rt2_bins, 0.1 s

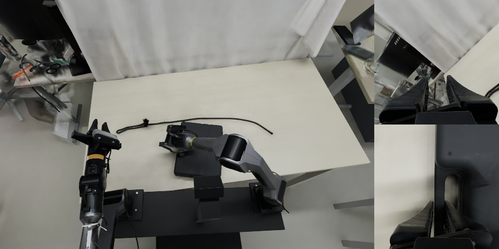R 240 63 36, 19 -5 -98, -16 -99 2, 15. L 238 333 321, 98 14 -16, -2 -68 -74, 28. Camera -102 25 956, 45 -1 -89, -5 -100 -1

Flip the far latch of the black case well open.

0 128 126 136 137 127 128 255 134 126 132 138 126 124 240
